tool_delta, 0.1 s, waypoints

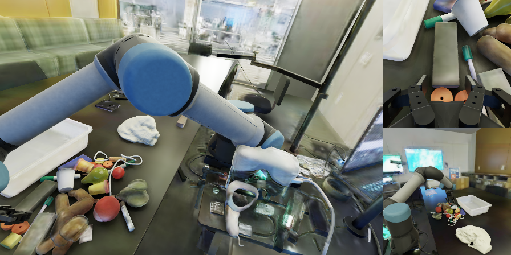R -429 560 322, 9 82 56, 99 0 -16, 58. Camera 592, 8 53 85, 99 -15 0

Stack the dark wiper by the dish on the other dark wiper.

R502499503500501500458
